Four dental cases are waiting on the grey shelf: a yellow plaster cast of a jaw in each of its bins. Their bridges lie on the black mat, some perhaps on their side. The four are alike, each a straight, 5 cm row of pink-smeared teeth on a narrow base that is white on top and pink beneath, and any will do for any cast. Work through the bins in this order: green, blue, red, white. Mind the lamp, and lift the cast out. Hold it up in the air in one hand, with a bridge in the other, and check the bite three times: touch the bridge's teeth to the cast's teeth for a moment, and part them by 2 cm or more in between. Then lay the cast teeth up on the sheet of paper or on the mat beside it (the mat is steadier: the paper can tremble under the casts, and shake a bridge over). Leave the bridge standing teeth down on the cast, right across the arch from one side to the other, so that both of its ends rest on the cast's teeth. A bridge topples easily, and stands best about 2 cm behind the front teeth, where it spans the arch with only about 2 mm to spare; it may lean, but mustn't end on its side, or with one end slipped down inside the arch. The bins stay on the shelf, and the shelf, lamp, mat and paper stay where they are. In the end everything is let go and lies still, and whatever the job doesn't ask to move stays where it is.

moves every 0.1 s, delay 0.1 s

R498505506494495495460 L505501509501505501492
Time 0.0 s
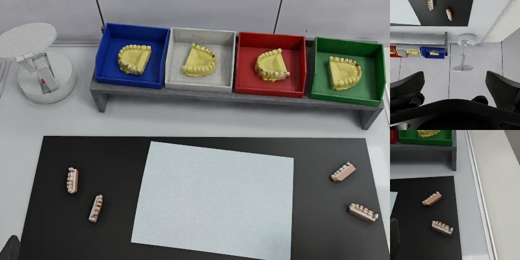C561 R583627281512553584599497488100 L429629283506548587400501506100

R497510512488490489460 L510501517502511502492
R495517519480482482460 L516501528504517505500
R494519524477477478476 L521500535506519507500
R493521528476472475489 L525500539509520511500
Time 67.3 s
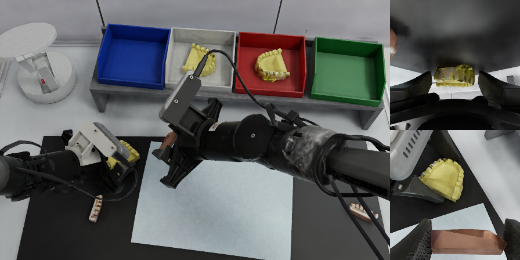C561 R483657331440570538550496587051 L460687340551570550430500572075

R487511509502507501490 L495490491
R487511508502508501490 L493476489
R486511508501509502490 L491466487
R486511508501510503490 L486467488502497506500
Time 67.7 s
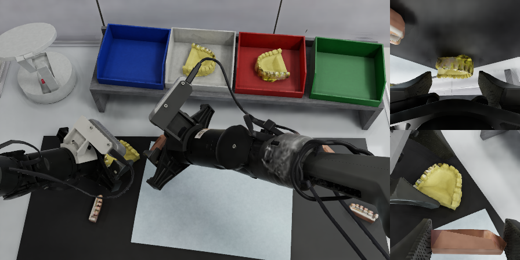C561 R479661333442569543556495583051 L459679338552569550430500572075

R486510508500511503490 L481471490507494511500
R486510507500511504490 L475477492510490516500
R485510507500511504490 L473480492511489518500
R485510507500511505490 L471481491508488518500
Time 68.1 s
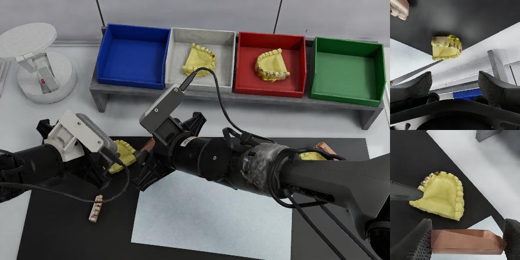C561 R475665334445568548565499576051 L453669337538569562426482565075

R485510507501511505490 L469482489505488518500
R484509506502511505490 L471483486499488513500
R484508505503509504490 L474484483495489509500
R483507504504508503490 L477490484494489505500
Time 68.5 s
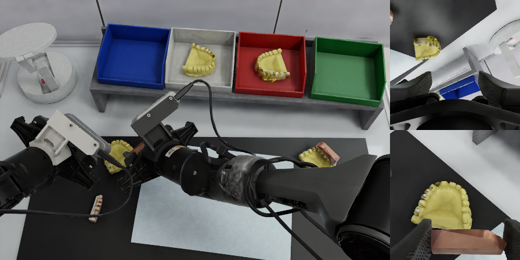C561 R470669334447565555573502568051 L444661335517570569422467553075

R489504505504506502490 L485493486493494500500
R494502505503504501490 L494494490494499496500
R493503505504504502490 L496488489493500493500
R489505504505505502490 L497483486493501487500
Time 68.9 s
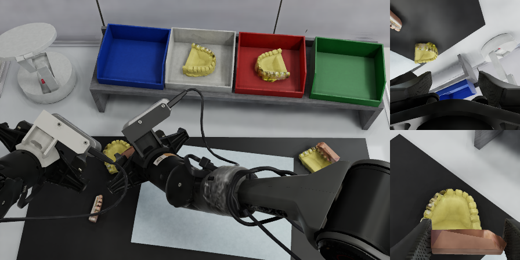C561 R467670335449563559577502564051 L441658331515575565419472551075

R485506502506506503490 L498479483493502482500
R484506501507505502490 L503479483497505480500
R485505502507505503490 L507478484501507479500
R488504503506505502490 L509480487506508480500
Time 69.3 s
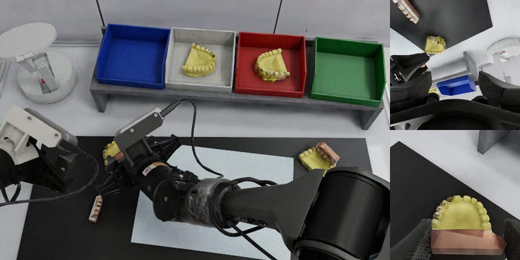C561 R462673334451559564580501560051 L440651326531573561416491554075

R490503503506504502490 L509482489508508482500
R494501503505503501490 L507491491505506488500
R497500503503502501490 L505496494502504494500
R498499504 L503501495500502497500
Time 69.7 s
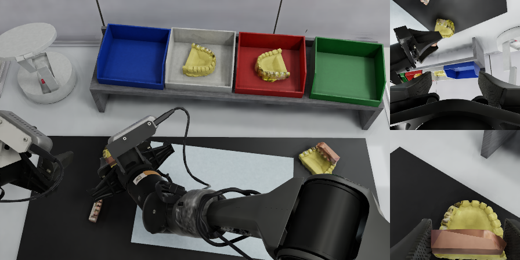C561 R460674334452556568582501557051 L441646325544563564419499558075

R499498504 L502503495
R499499504 L502503496
R499499504 L502503496
R499499503 L502503496
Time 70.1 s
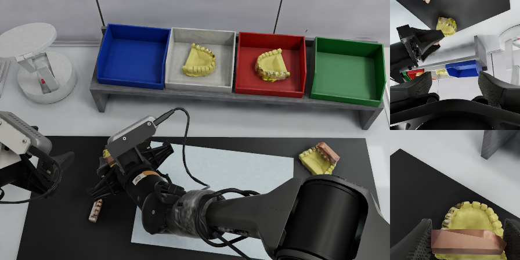C561 R460674334452555568582501557051 L442646325545562564419499559075

R500499503 L501503496
R500500503 L501503496
R500500503 L501503496
R500500503 L501503496
R500500503 L501503496
R500500503 L501503496
R500500503 L502503496
R497504511 L502503496
R494509519 L501503497
R493511523 L501502497
R493512523502499500490 L501502497
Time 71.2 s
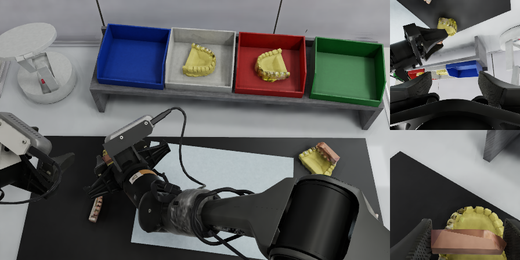C561 R458676337452555569582501557051 L442646324545562563419499559075

R495509518 L501503497
R496507512 L501503497
R498506507 L501503497
R498506504 L501502498
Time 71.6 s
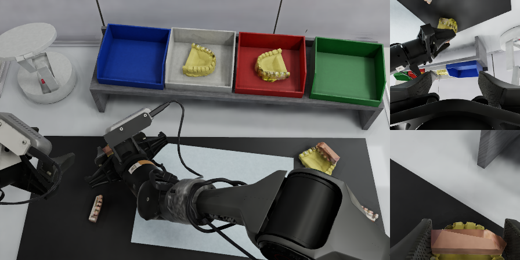C561 R457678342452554569582501557051 L442646324546563563419499559075

R499505503 L501502498
R500505503 L501502498
R500503504 L501502498
R500502504 L500502498
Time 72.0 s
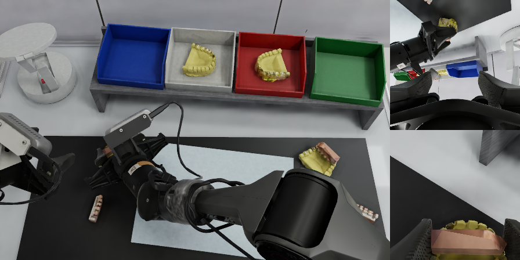C561 R456680341451554569582501557051 L442646324546563563419499559075

R500501504 L500502498
R500500504 L501502498
R500500504
R500500504
R501501504
R501501504
R501501504
R501501504
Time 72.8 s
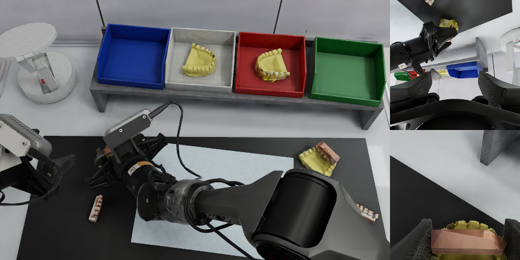C561 R456680341451554569582501557051 L442647324546563563419500559075

R501501504
R501501504
R501501503
R500502502 L504498500498499496517
R499504501 L509497500495498493517
R499504501 L514495501492496488509
R499503502 L518493502490495484500
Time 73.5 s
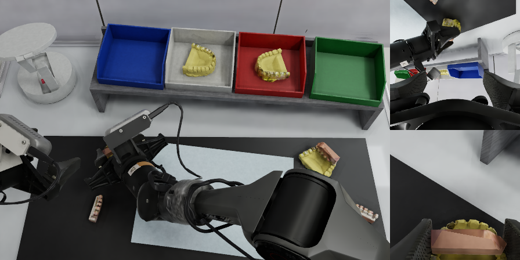C561 R456680341451554569582501557051 L444646323548562562418508557092

R499502502502499499530 L521492502488495482500
R499502501502499499530 L522493503486494481500
R500502501502499499520 L523492503484493480500
L524492503483493480500
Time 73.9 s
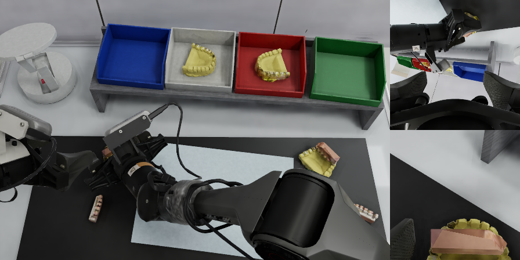C561 R456681341451554568582501557080 L451644323556560557418531548092

R500492501 L525492502482493480500
R501484500 L525492502481493480500
R502473499 L525492502480493480500
R502464498 L526492502479493480500
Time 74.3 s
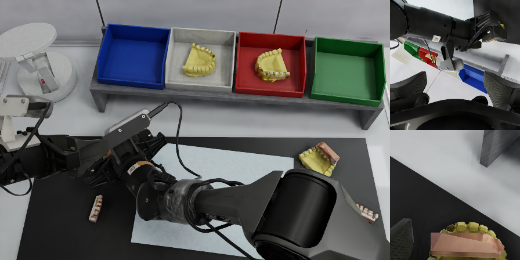C561 R456677342451553569582500557080 L458641323565558550424557533092

R514473496498495496463 L526492502478493481500
R526485494495491492463 L526493502478494482500
R541498492492487488476 L527494502477494482500
R552505494491486487495 L527495501476494483500
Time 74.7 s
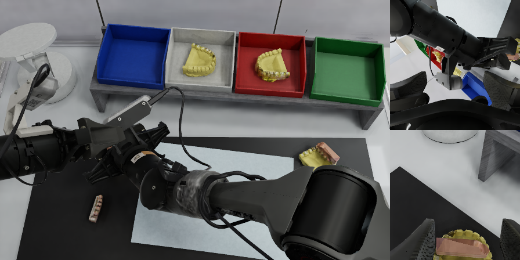C561 R461668339449558563577499564043 L466639322572555542436576510092

R560508492490485487500 L527496501475493484500
R564509489490483486500 L527497501475493485500
R568509485489483486500 L527498502474493486500
R571509482489484486500 L527499502474494486500
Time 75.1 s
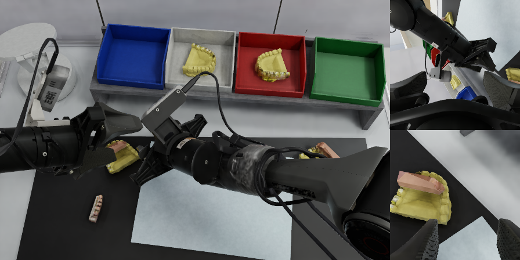C561 R482670337449572547566498575043 L475638322578553533450585483092

R575510480489485485500 L527499501474494487500
R577510478489486485500 L527499501474494488500
R579510476489487484500 L527500501473493489500
R581509475488489484500 L527500501473493490500
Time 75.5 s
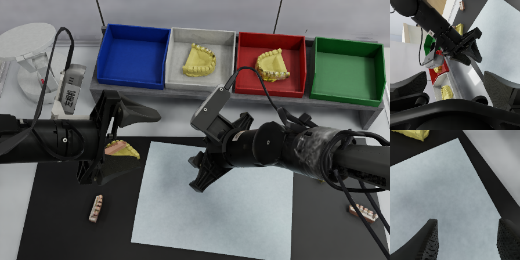C561 R506671331455584531555499584043 L483638322583550525464582455092

R582509474489491483500 L527500501472493490500
R583508473489493483500 L527500500472494491500
R584508471489495482500 L527500500473494491500
R584506471489496482500 L527500500473493492500
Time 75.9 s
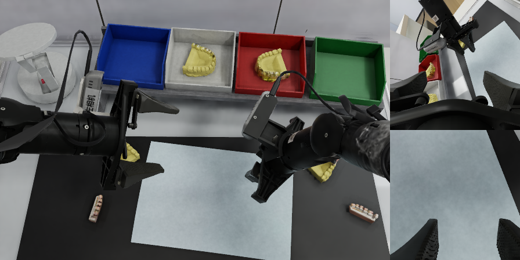C561 R532673323468593518548500588043 L491638321586548517477567429092

R582505470489498482500 L526501500474493493500
R580504470489500482500 L525500500474494493500
R576503470490501483500 L524501501475494494500
R573502470490502483500 L523501500476494495500
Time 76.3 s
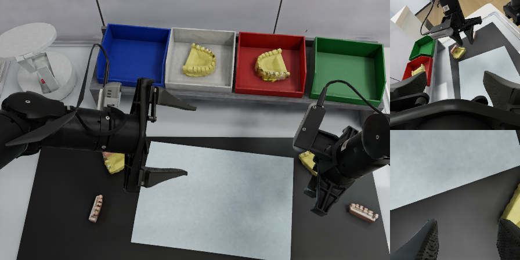C561 R557673316485598509548499588043 L498638321588546511488545412092

R563502473491502485500 L521501500479495496500
R555501475492502487500 L519500500482496496500
R535501482494501492500 L512501501489498498500
R519501487496500495500 L508501501494499499500
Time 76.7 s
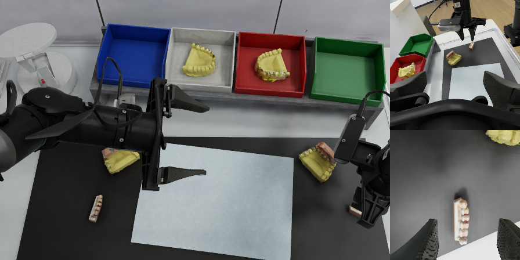C561 R574672310499600503550498587043 L504638321590544507494527404092

R508502491497499498500 L505501501
R505502492497499499500 L504501500
R504502492 L503501501
R504502493 L503501501
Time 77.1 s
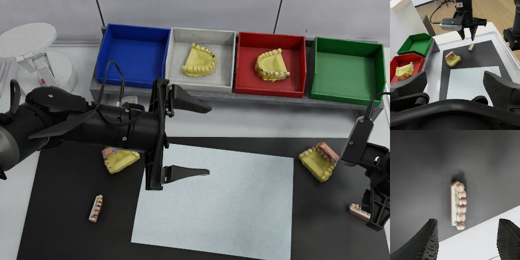C561 R575672310500600503550498587043 L504638321590544507495526403092

R503502493 L503501501
R503502493 L503501501
R503502493 L503501501
R503502493 L503501500
R503502493 L502501500
R503502494
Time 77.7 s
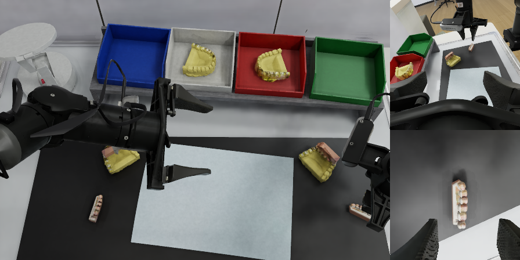C561 R576673309500600502550498587043 L505638321590544506495525403092

R502502496
R501501498
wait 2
R501515499
R501529499
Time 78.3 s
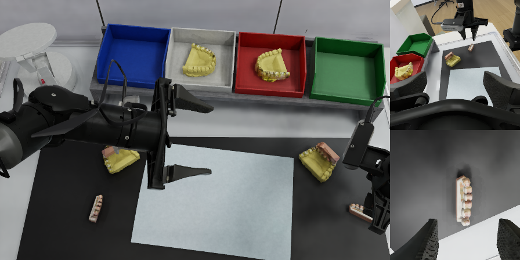C561 R576673307500600500549500587043 L505638321590544506495525403092

R501537500
R500537503
R500529504
R500522503
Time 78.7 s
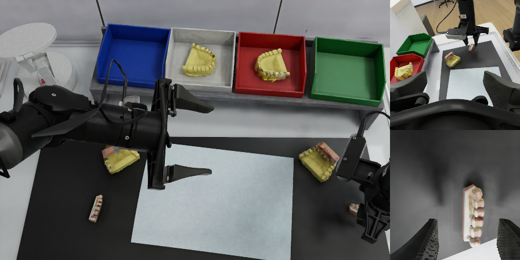C561 R576684306501600499549501587043 L505638321590544506495525403092

R501515503
R501510502
R501506502500500500483
R500504502500500500483
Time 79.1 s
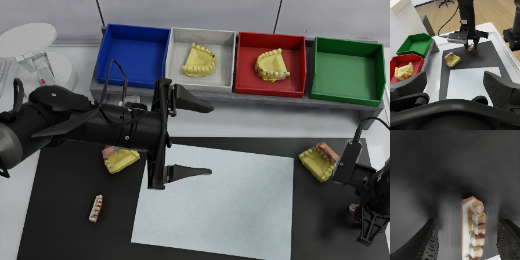C561 R576687307501600499549500587035 L505638321590544506495525403092

R500503501500500500491
R500503502
R500503502
R500503502
R500503502501500500480
